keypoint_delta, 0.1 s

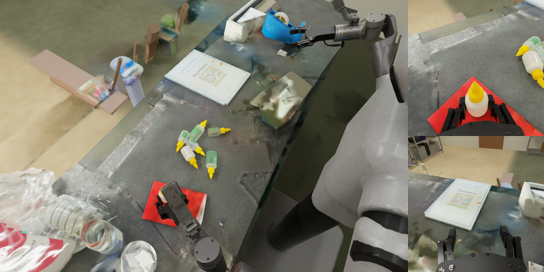R 336 573 800, -95 28 16, 17 1 98, 72. L -114 710 240, -51 46 73, 82 2 56, 36. Camera 761, 0 84 54, 100 0 0

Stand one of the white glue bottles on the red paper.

L500500500487500492512500509
